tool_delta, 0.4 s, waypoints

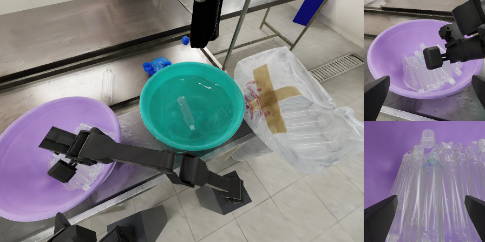R -387 526 146, -70 70 13, 37 20 91, 72. L -276 342 -62, -57 44 69, 77 1 63, 86. Camera 716, 0 88 48, 100 0 0

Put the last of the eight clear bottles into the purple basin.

R506498469500501500497 L500500500500500500500
